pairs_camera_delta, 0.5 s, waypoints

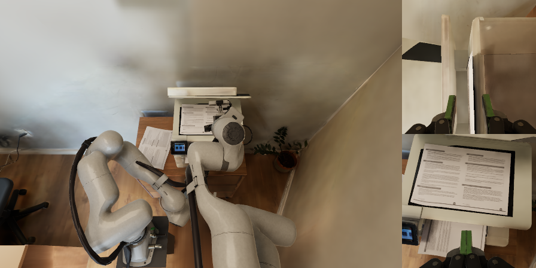R 70 -37 983, -8 -11 99, 99 -13 7, 0. L 45 182 1188, 49 -75 45, 0 52 86, 36. Camera 1348, 1 -48 -88

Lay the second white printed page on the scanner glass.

R: position x=+0 y=+0 z=+0 rotation rx=+0.1 ry=-0.3 rz=+0.2 | L: position x=+20 y=-33 z=+23 rotation rx=-0.4 ry=+0.1 rz=+0.3 grip=-1
